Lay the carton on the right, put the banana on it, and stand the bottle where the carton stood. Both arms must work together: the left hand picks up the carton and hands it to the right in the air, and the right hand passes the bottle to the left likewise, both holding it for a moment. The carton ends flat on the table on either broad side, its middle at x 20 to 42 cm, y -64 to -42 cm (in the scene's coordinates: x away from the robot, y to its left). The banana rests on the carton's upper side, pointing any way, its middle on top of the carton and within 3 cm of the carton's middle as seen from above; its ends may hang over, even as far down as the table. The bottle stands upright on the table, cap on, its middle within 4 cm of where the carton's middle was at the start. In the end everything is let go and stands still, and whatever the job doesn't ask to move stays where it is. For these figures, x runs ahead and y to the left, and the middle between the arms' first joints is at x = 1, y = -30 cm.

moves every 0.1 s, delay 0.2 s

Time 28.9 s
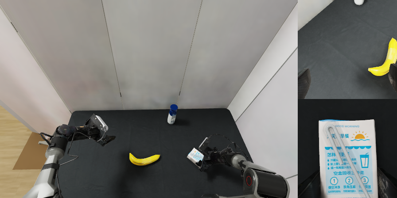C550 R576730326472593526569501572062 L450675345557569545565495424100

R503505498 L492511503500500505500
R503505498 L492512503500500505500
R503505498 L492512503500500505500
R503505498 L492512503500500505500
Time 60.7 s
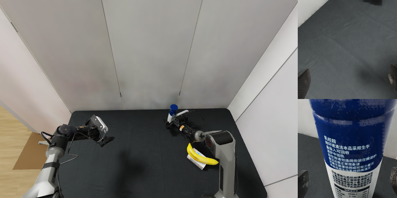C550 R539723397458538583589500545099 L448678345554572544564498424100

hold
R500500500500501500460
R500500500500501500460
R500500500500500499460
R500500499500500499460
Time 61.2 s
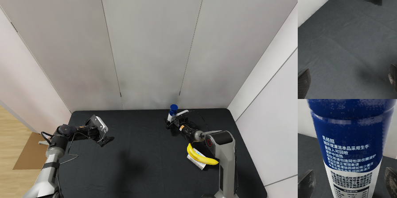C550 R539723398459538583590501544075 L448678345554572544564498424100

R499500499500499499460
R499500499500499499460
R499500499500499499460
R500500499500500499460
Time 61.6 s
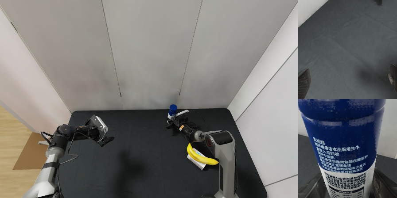C550 R539723398459538583590501544051 L448678345554572544564498424100

R499489499500499499490
R497479498
R486470495501494500490
R475461492504489501490
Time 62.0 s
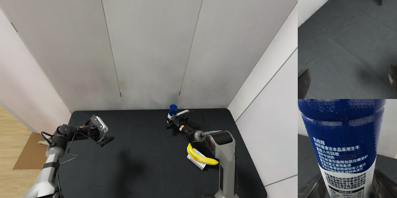C550 R539723398460539583590501543051 L448678345554572544564498424100

R476462494506489502490
R469465492508486502490 L509499506500503500500
R464469489508483503490 L517497511500506500500
R467471490508484503490 L518496512501507500500
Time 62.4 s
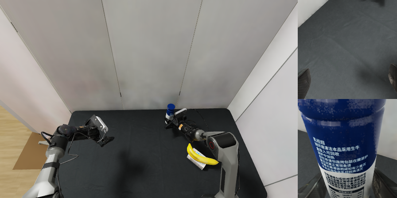C550 R534719395453542578586502550051 L448678346554572544564498423100

R465469488509484504490 L525494515501509500500
R465466487509484504490 L532493518501511500500
R464465486509483504490 L536493519501513500500
R464466483509482505490 L539495517501513500500
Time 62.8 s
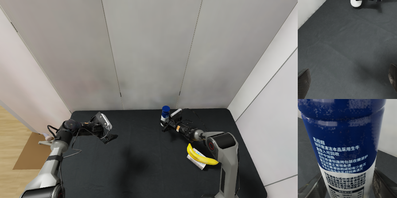C550 R525718389442542570578502563051 L454678350558572539557498418100

R464468480508481505490 L542496515500513500500
R466469479507482505490 L542497512500513500500
R467471477506482504490 L543498509500513500500
R469472476506482504490 L544499507500513500500
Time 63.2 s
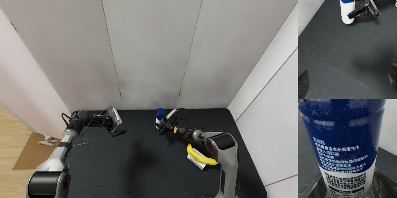C550 R516715383430540559565502576051 L466678357562572531545499411100

R470473476505482504490 L544499505500512500500
R472474473504482504490 L544504503500511500500
R472476471504481503490 L543508503500509500500
R475477472504482503490 L539509503500508500500
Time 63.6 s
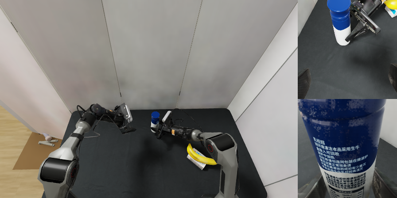C550 R508714375421540546551502586051 L480679360566572522532499405100

R479478476503485503490 L535514504500505500500
R484478481503488503490 L530515506
R487478486503490503490 L525515507
R489478489504492504490 L521512507
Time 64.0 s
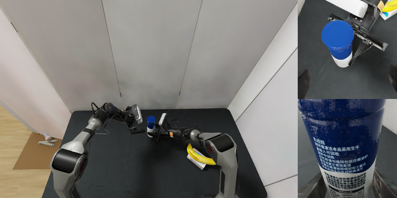C550 R502714367415542533537503593051 L492685360567573513523497403100

R491479491504494504490 L517506506
R493479494504495504490 L515503505502499498500
R494479496504496504490 L514501505502499498500
R495480497504497505490 L513500504
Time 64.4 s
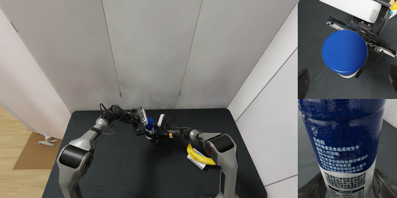C550 R500713364414542528532503595051 L498691362566574513523497403100

R495480498504497505490 L512500504
R495480498503497505490 L511500504
R495480498503497505490 L511499504
R496480499503498504490 L511499504
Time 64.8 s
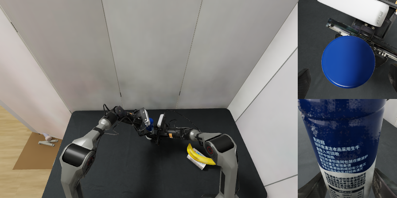C550 R500713363413542527531503595051 L500693362566574513523497403100

R496480499504498504490 L510497503
R496481499504498504490 L508495503
R496481499504497504490 L506493503502500498500
R496481499504497504490 L505493503
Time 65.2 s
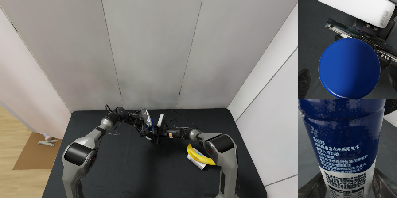C550 R500713363413542527531504595051 L502695363566574513524496403100

R496481499504498504490 L505493502
R496481499504498504490 L505493502
R496481499504498504490 L505493502
R496481499504498504490 L505493502
R496481499504498504490 L505493502
R496481499504498504490 L505493502
R496481499504498504490 L504494502
R496483499503498504490 L502495501
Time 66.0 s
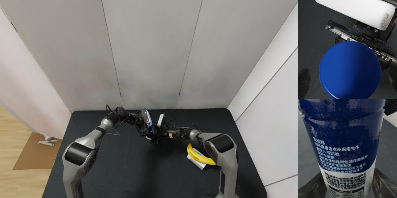C550 R500713363413542526531503595051 L503695363567573514524497403100

R497488499502498503490 L501497501
R498494500 L501498501
R499497501 L501498501
R500498501
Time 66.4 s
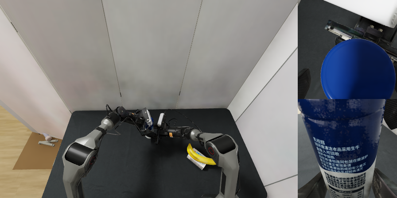C550 R499709363412539526529502596051 L503694363567573514524497403100

R500498501
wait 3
L500499500500500500460
L500500500500500500460
L500500500500500500460
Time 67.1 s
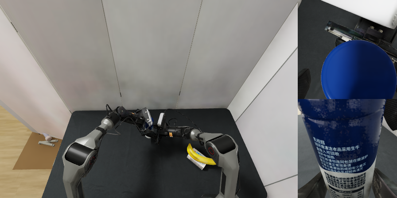C550 R499708363411538526529502596051 L503694363567572515524498403092

L500500499500500500460
L500500499500500500460
L498500501500500500460
L498500501500500500460
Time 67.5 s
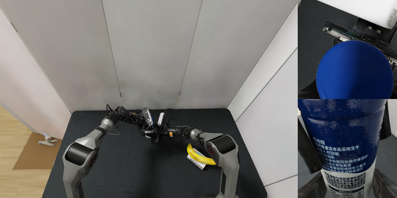C550 R499708363411538526529502596051 L504694363568572514523497403047

L498500501500500500460
L498500501
L498500501
L498500501
hold
R500500499500500500540
R500500499500500500540
